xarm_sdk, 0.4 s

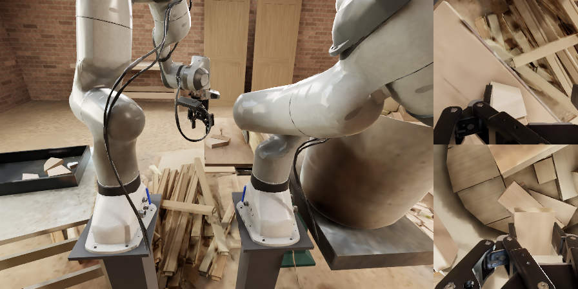R 132 -514 422, 0 -1 -100, -94 34 0, 42. L 444 -15 159, 1 1 -100, 68 73 1, 87. Camera -534 -7 599, 88 -8 -46, -7 -100 4
right.set_servo_cartesian([131.6, -514.4, 421.6, -179.9, -0.3, -109.9])
right.set_gripper_position(412)
left.set_servo_cartesian([443.9, -14.6, 158.6, 179.5, 0.0, 136.9])
left.set_gripper_position(842)

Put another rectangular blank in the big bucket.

right.set_gripper_position(28)
left.set_servo_cartesian([451.1, -43.5, 147.2, 179.6, 0.0, 134.3])
left.set_gripper_position(849)
